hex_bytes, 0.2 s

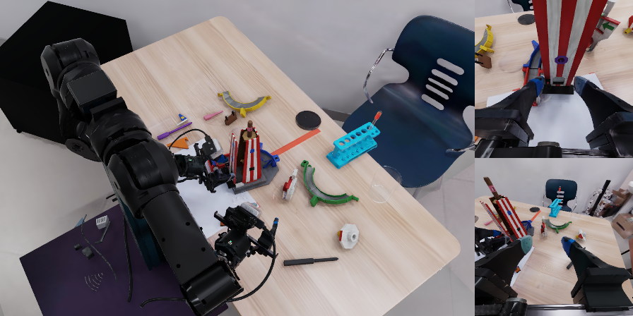R 73 892 467, 59 26 76, 79 -1 -61, 52. L -13 1024 678, 82 49 29, 34 -1 -94, 52. Camera 1094, 1 82 57, 100 -1 0

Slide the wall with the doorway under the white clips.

8008008008008008007288258068158047D280CE2E
